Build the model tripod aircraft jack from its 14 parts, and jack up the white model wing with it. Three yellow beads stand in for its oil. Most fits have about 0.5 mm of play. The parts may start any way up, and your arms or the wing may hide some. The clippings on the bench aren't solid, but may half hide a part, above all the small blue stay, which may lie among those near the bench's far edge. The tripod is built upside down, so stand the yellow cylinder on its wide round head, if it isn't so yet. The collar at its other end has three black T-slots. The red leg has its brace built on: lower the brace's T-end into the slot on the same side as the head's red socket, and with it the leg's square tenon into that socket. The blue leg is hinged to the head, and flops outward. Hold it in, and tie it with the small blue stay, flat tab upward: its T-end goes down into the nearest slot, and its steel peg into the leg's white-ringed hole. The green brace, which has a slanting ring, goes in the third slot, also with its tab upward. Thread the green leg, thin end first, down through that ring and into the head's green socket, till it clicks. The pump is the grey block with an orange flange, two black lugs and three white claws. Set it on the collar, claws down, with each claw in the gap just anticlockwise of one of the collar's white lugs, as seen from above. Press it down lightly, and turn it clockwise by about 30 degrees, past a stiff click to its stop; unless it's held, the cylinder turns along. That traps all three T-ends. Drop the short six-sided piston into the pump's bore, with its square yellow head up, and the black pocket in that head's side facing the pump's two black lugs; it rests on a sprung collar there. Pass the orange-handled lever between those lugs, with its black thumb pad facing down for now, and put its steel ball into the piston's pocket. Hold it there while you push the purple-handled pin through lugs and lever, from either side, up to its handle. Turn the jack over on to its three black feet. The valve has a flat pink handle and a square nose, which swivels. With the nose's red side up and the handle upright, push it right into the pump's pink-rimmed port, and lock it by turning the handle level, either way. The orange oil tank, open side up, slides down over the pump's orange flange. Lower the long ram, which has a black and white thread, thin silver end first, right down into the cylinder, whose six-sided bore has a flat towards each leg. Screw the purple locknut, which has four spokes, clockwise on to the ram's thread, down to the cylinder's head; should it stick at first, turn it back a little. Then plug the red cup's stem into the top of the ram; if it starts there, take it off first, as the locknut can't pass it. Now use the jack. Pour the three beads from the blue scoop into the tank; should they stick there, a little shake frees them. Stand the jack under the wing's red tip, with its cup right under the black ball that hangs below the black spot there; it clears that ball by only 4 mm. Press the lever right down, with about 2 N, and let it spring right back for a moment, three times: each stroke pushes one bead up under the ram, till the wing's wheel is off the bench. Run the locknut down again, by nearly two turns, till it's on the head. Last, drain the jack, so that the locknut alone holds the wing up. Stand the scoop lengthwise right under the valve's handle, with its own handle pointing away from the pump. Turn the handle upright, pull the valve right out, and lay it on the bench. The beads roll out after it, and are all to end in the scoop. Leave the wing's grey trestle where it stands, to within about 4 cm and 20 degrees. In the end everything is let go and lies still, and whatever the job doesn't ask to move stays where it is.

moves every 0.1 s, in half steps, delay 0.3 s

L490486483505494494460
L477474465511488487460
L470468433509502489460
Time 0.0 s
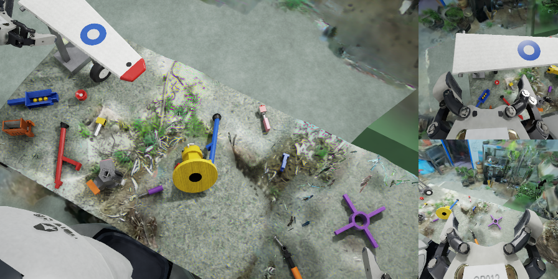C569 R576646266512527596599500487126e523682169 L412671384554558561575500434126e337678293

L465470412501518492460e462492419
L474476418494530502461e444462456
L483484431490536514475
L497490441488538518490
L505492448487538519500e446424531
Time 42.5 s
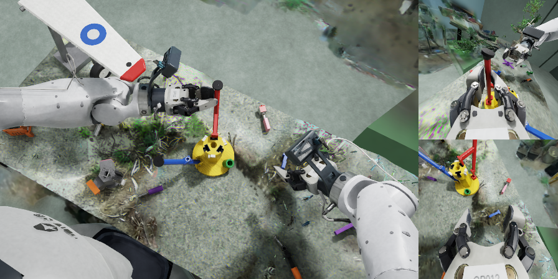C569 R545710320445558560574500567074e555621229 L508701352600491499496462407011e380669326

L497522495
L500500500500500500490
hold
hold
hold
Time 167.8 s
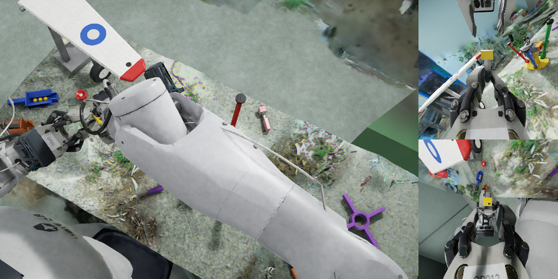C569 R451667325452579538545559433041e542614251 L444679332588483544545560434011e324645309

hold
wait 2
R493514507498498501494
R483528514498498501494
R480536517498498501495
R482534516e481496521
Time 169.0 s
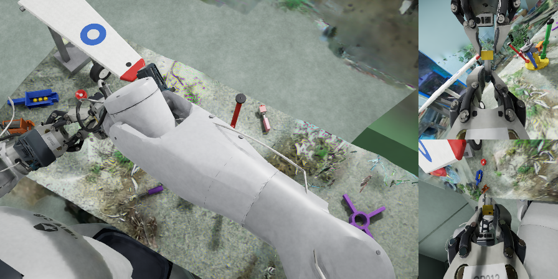C569 R446673328450579536545559433022e538614255 L444679332588483544545560434011e324645309

R504502502 L501500502498500501514
R504502502 L500500500498500501513
L498500501500500500511
hold
hold
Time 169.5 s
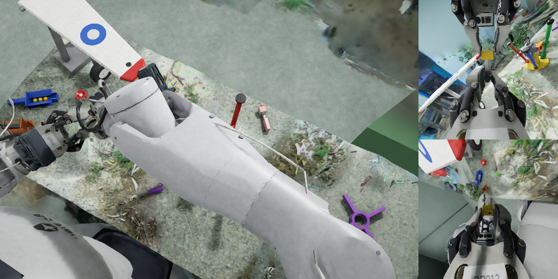C569 R447673328451579536545559433022e538613255 L444679332588483545545560434017e324645309

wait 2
L487502492
L476504487
L472510485
Re493480497 L483508490e488496484
Re492476496 L486506490e488498484
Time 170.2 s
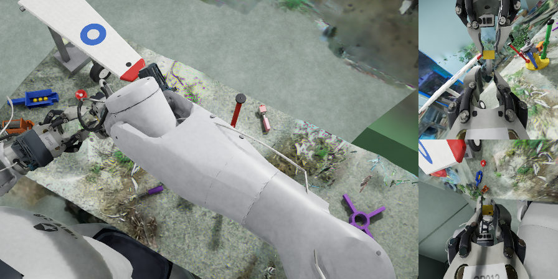C569 R447673328451579536545559433022e538613255 L443679332588482545546560434023e324644308

L487502492
L487504492
L488502494
L488504494
Re492478496 L490504493
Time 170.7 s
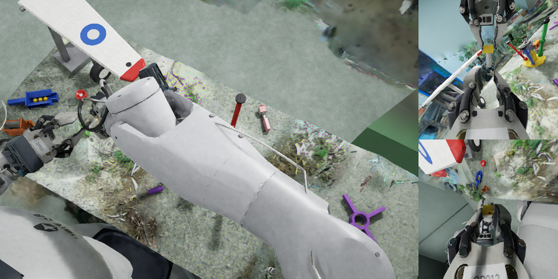C569 R447673328451579536545559433022e538611255 L439680329588483545545560434023e321642306

Re490476497 L490504493
L491504494
L494504495
L498504497
hold
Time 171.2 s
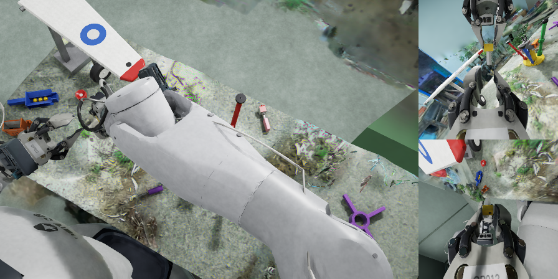C569 R447673328451579536545559433022e537609254 L436680328588482545545560434023e321640305

hold
hold
hold
hold
hold
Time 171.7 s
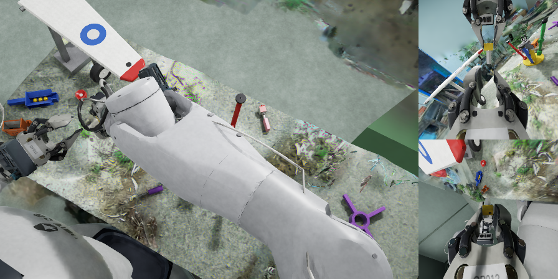C569 R447673328451579536545559433022e537608254 L436681328588483545545560434023e320640305

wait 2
R517504493505488497490
R537508486510476493490
R564516476506466484490
R578520469503458476490
R591516477498458472490
R598512482492460469490e484454487
R605514496490462465490e468448500
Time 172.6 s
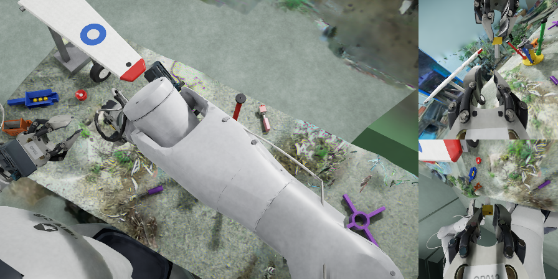C569 R455676324451582530563557448022e540609250 L436681328588483545545560434023e320640305

R613516503492460464490
R617522513493460466490
R617528520496458466490
R618534524497460465490
R616536525499462464490e486512525
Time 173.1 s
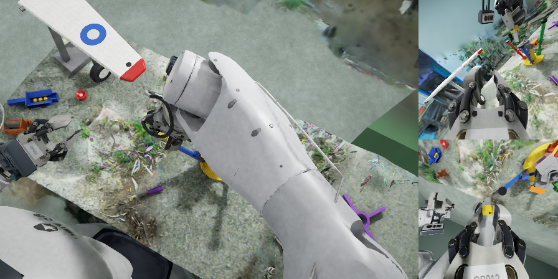C569 R480680321468595507592532477022e536601249 L436681328588483545545560434023e320640305

R591532514500476468490e493510517
R561528503499490474490
R530516498500496486490
R509504499
hold
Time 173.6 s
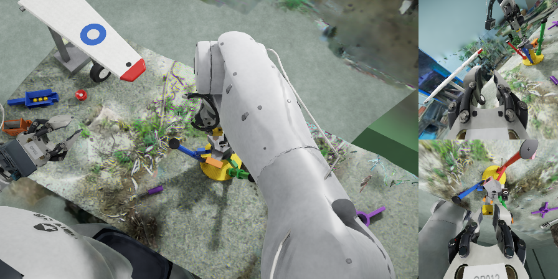C569 R507687325497600500600503506022e531600254 L436681328588483545545560434023e320640305

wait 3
R500500503497498500490
R500500503
R500502503
hold
hold
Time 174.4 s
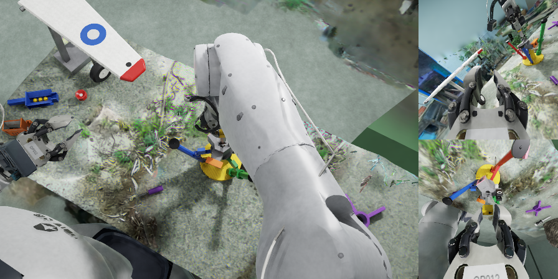C569 R509688325501600499600499508022e530600255 L436681328588483545545560434023e320640305

hold
hold
hold
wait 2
R500504500
R500508500
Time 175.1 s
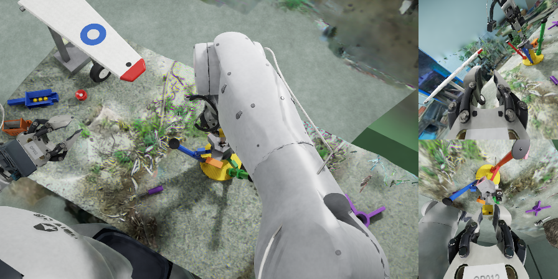C569 R509689325501600498600499508022e530600256 L436681328588483545545560434023e320640305

R498510501
R500510500497498500490
R500512500
R500512500
R500512500e490492503
R500510500e490490503
R504506499
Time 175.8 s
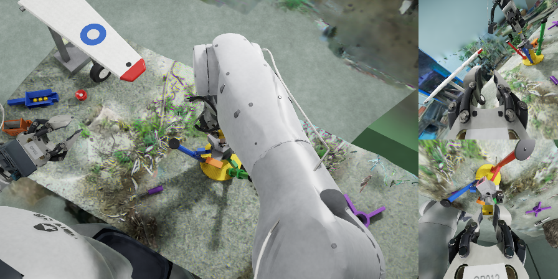C569 R509691325501600497600499509022e529601257 L436681328588483545545560434023e320640305

R503508500
R500510500
R499510498
R499508498
R500508500
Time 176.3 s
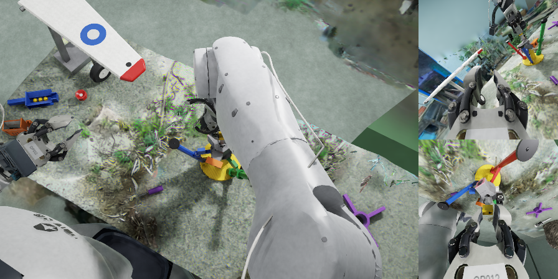C569 R509693325501600497600499509022e528601258 L436681328588483545545560434023e320640305

R500508500
R500506500
R500506500
R500506500
R500510500
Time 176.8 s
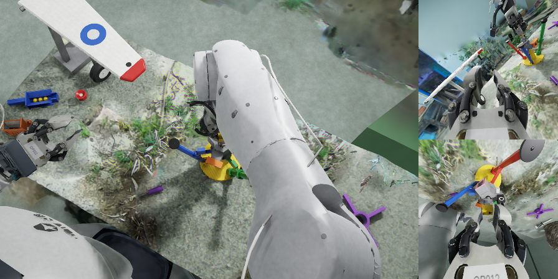C569 R509695325501600497600499509022e528602258 L436681328588483545545560434023e320640305

R500512500
R500500500
hold
hold
R499498498
R499496498
R499496498
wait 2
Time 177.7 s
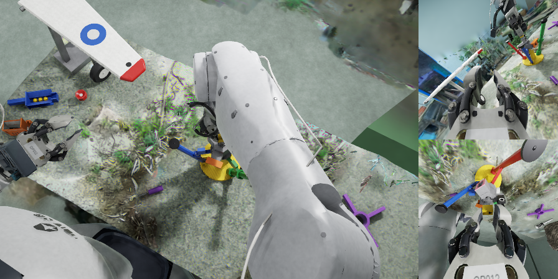C569 R509696325501600497600499509022e528602258 L436681328588483545545560434023e320640305

hold
hold
R501492502506500501490
R501484502510498500490
R501488502507498500490
R498494501
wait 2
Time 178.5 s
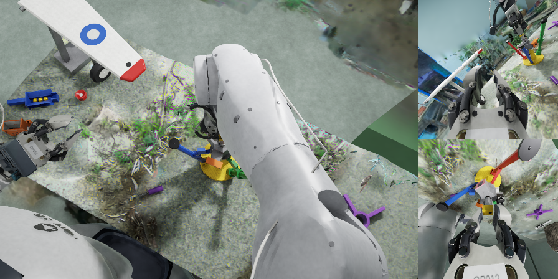C569 R509694325501600500600499510022e529601256 L436681328588483545545560434023e320640305

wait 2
R501496502
R500492500
R500496500
R501502502497498500490
R501508502
R501510502
R502510499
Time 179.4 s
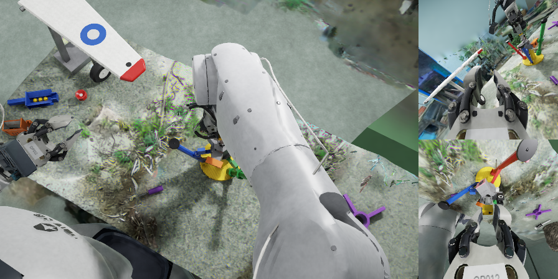C569 R509693325501600501599498510022e529600256 L436681328588483545545560434023e320640305

R502508499
R502508499
R500510500
R500510500
R502510499
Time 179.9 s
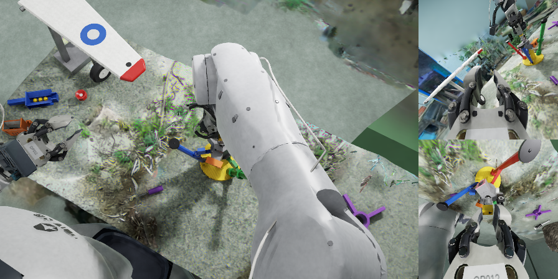C569 R509694325502600500599498511022e529601257 L436681328588483545545560434023e320640305

R502510499
R502512499
R502512499
R500500500
hold
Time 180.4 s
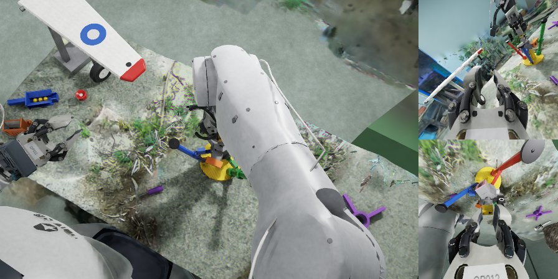C569 R509696325501600500599499511022e529601257 L436681328588483545545560434023e320640305

R500500500
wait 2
R501500502497500500490
R501500502494500499490
R501506502
R500510500
R500510500
R500500500
hold
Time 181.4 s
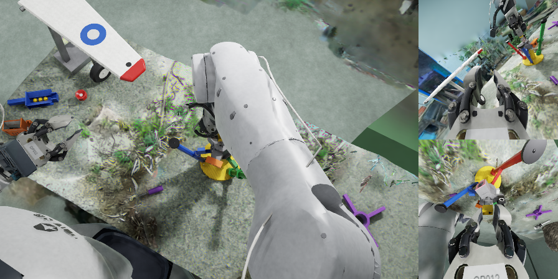C569 R509696326502600498599498511022e528602258 L436681328588483545545560434023e320640305

R500500500
hold
R500496500
R500490500
R500488500
R500486500
R500490500
R500494500
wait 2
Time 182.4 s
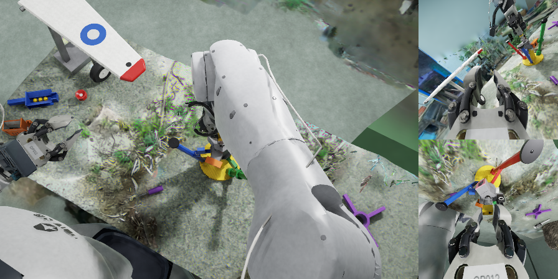C569 R509694326502600498599498511022e528601258 L436681328588483545545560434023e320640305

R499500498
R499502498
R500504500
R500506500
R500508500500502500490
R499508498
R500508497
R500504497
R502504499
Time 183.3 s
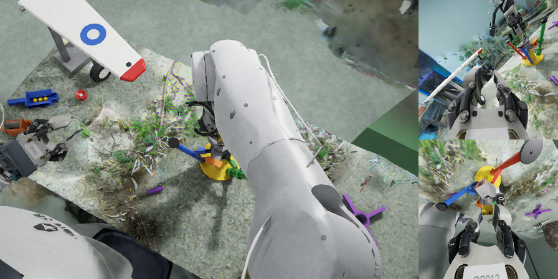C569 R509695326502600498599498510022e528601258 L436681328588483545545560434023e320640305

hold
hold
hold
hold
hold
R500504500
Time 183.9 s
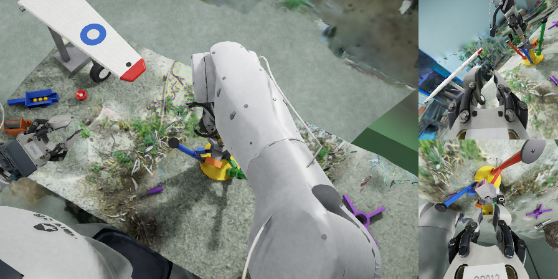C569 R509695325502600498599498510022e528601258 L436681328588483545545560434023e320640305

R500506500
R500508500
R500508500
R500508500
R500508500
R500510500
R500510500
R500510500
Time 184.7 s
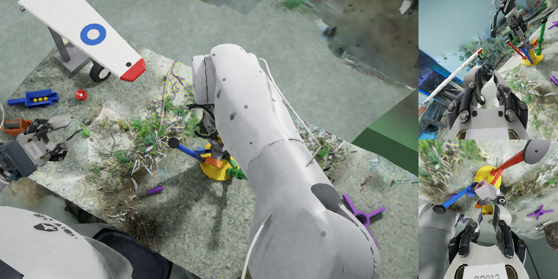C569 R509697325502600498599498510022e528602258 L436681328588483545545560434023e320640305

R500508500
R500508500
R500508500
R500508500
R500504500
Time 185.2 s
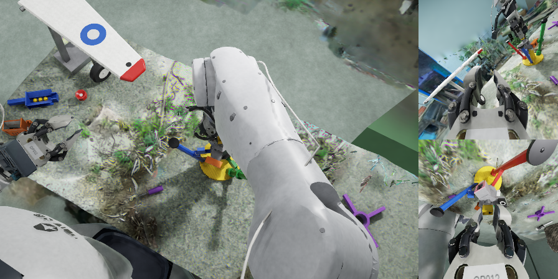C569 R509699325502600498599498510022e528603259 L436681328588483545545560434023e320640305

hold
R500502500
R500504500
hold
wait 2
R500502500
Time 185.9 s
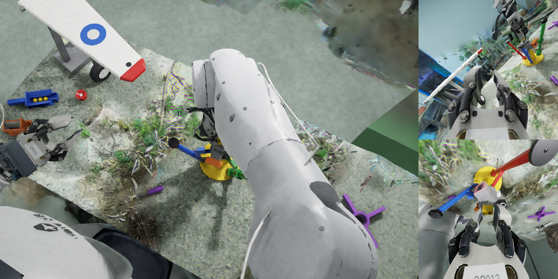C569 R509700325502600498599498510022e528604259 L436681328588483545545560434023e320640305

hold
R500502500
R500502500
hold
R500502500
hold
R500502500
R500502500
R500504500
R501502502
R501502502
R500502500
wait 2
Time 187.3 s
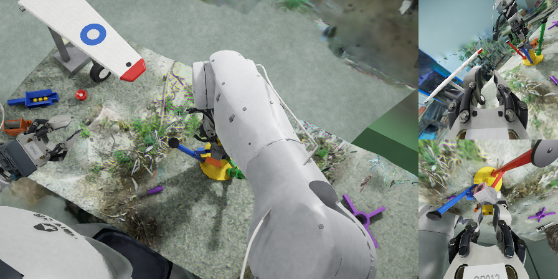C569 R509702325502600498599498510022e528604260 L436681328588483545545560434023e320640305

R500502500
hold
R500502500
R500502500
hold
R500502500
R500502500
R500502500
R500502500
R500502500
R500502500
R500502500
R500502500
R500502500
R500502500
R500502500
R500502500
R500502500
R500502500
R500502500
R500502500
R500502500
R500502500
R500502500
R500502500
R500502500
R500502500
R500502500
R500502500
R500502500
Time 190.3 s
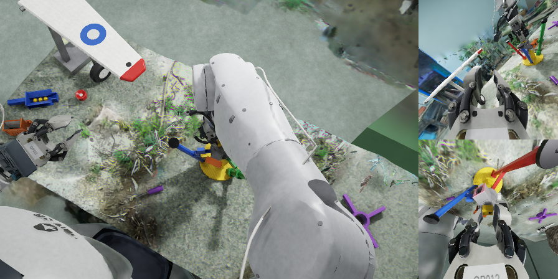C569 R509704325502600498599498510022e529605260 L436681328588483545545560434023e320640305

R500504500
hold
hold
R499502498
R500502497
R499500496e509504496
R499500496
R499500496
hold
R498502497
hold
R497502500
hold
hold
hold
R500500500
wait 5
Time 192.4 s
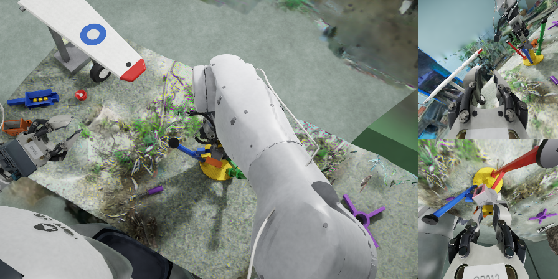C569 R509704325502600498599498510022e529606260 L436681328588483545545560434023e320640305

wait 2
R500494500
R500488500
R500484500
R501482502
R501480502
R501480502
R501480502
R501482502
R501486502502500499514
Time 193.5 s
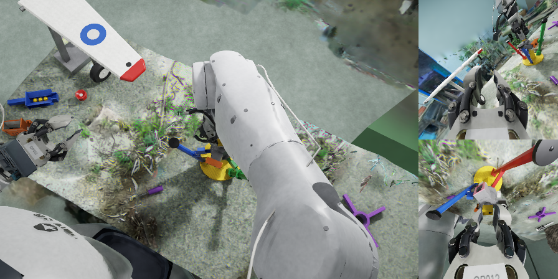C569 R509701325502600497599498510022e529605259 L436681328588483545545560434023e320640305

R501492502502500499511
R501494502502500499509
R502494503
R502494503
R501496504
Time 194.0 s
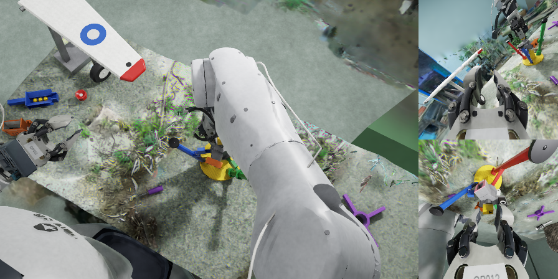C569 R508699325502600497599498510031e529604259 L436681328588483545545560434023e320640305

R500478503
R500460503
R498448504
R500448503
R500468503
